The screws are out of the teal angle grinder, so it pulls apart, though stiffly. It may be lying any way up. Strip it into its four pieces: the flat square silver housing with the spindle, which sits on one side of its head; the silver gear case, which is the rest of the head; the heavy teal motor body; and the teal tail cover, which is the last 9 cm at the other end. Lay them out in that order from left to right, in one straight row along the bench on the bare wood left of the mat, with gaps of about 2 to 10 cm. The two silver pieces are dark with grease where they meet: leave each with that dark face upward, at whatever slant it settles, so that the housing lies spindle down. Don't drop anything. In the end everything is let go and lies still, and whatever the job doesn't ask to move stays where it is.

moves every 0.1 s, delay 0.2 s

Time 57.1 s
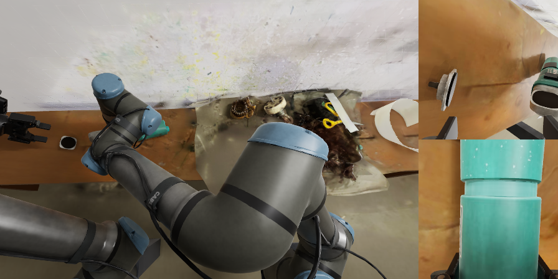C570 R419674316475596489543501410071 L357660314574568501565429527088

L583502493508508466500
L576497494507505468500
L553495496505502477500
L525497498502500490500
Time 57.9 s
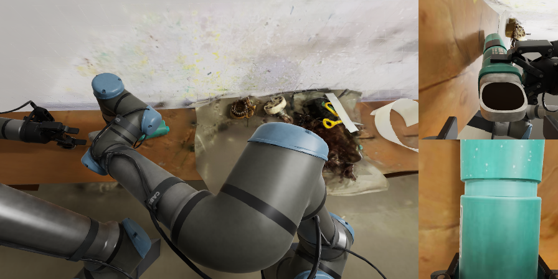C570 R419674316475596489543501410071 L389660311596528498528405513088

L516503502
L547509503
L560510502
L540506501
L511501500
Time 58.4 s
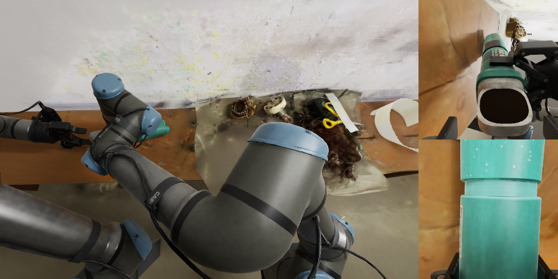C570 R419674316475596489543501410071 L399662312596528498528405513088

hold
hold
hold
L500500500500500500460
L500499500500500500460
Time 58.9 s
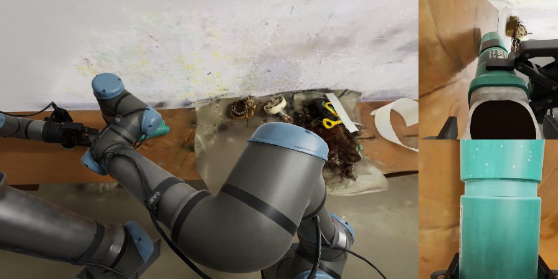C570 R419674316475596489543501410071 L405663312596528498528405513088

L500499500500500500460
L500499500500500500460
L500500500500500500460
L500500500500500500460
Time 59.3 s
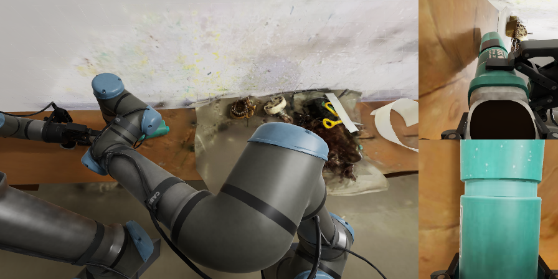C570 R419674316475596489543501410071 L405663312596528498528405513062

L500500500500500500460
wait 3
L498499499
L496498498
L494498497
L494498497
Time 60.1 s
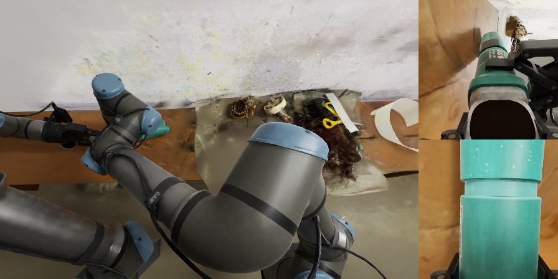C570 R419674316475596489543501410071 L405663312596528498528405513062

L488490495
L484482493
L480476491
L480476491
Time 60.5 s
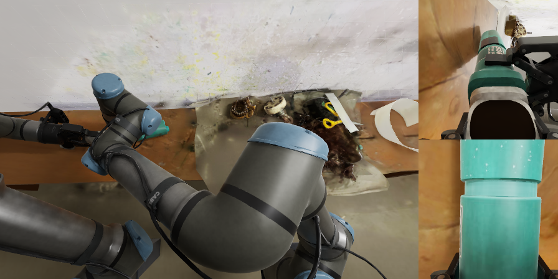C570 R418674316475596489543501410071 L402660310596528498528405513062

L480476491
L480477491
L488486494522507500490
L495494497544513499490
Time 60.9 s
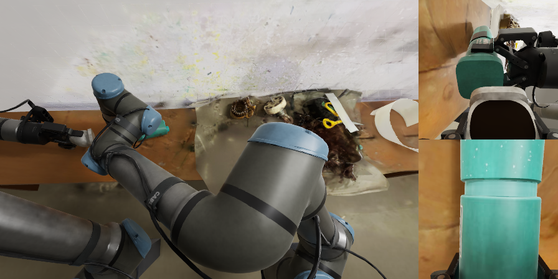C570 R419674316475596489543501410071 L394652307596528498528405513063

L500500500560518499490
L500500500559517499490
L500500500559517499490
L500500500559517499490
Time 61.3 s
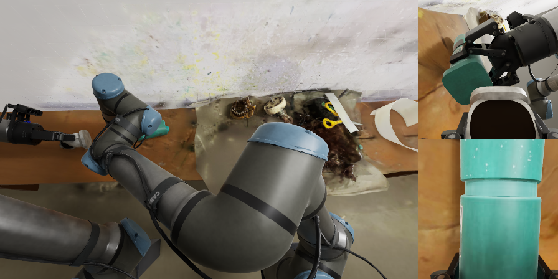C570 R419674316475596489543501410071 L392649306596528498526409469063

L500501500537511499490
L500501500516505500490
hold
hold
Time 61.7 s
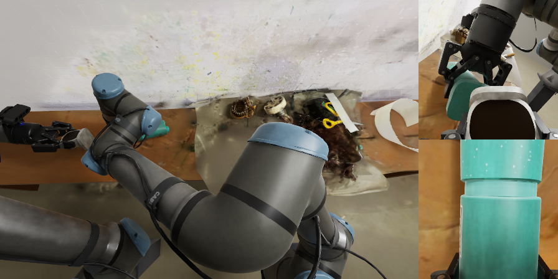C570 R419674316475596489543501410071 L392649306596529498513452413062

L499509503504501501490
L497530510515504504490
L496555519527507507490
L496570523535510509490
L497566522533510508490
